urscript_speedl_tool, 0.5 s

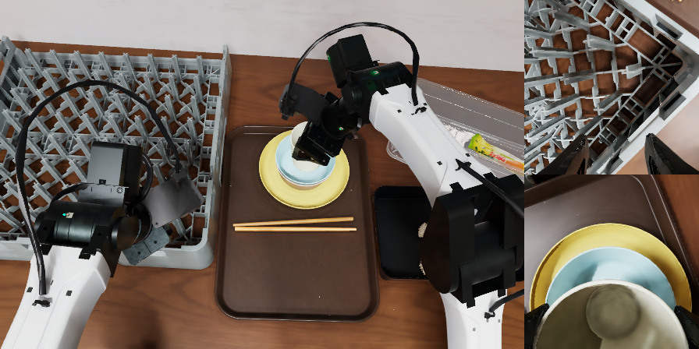R 90 725 444, -43 89 16, 39 2 92, 74. L -167 670 261, 4 91 41, 54 32 -78, 34. Camera 846, 1 89 46, 100 -1 0

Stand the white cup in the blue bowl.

speedl(in_tool([-0.017, 0.001, 0.033, 0.00, 0.00, 0.00]), a=5) # right
rq_move(87) # right
speedl(in_tool([0.000, 0.000, 0.000, 0.00, 0.00, 0.00]), a=5) # left
rq_move(159) # left
